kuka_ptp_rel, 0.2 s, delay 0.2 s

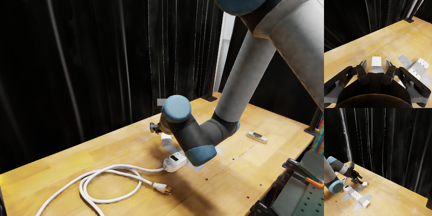R joints -179 -41 118 -205 -116 30, 622 33 67, 55 -43 -71, -62 -79 0, 64. Camera 127 520 518, 66 -60 -45, -67 -75 3

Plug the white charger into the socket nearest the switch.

PTP_REL {A1 -0.19, A2 1.02, A3 -0.62, A4 -0.47, A5 0.12, A6 -0.17}
GRIP(64.1)
